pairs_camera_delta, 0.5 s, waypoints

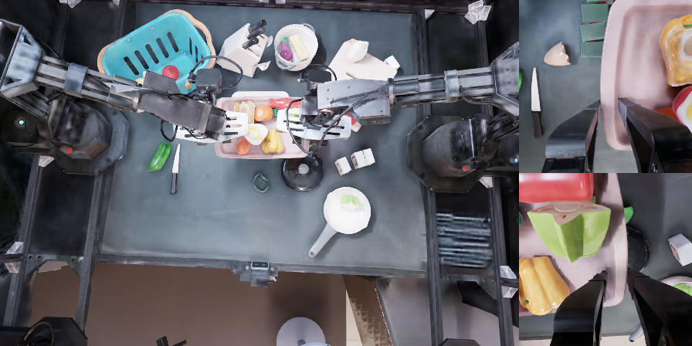R 107 -73 773, -1 20 98, 99 11 -2, 17. L -99 -86 774, -1 0 100, 100 -6 1, 16. Camera 866, 0 -19 -98

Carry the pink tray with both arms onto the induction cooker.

R: position x=+10 y=-7 z=+49 rotation rx=+0.0 ry=+0.3 rz=-0.7 grip=-17 | L: position x=+7 y=-9 z=+48 rotation rx=+0.6 ry=-0.3 rz=-1.4 grip=-16
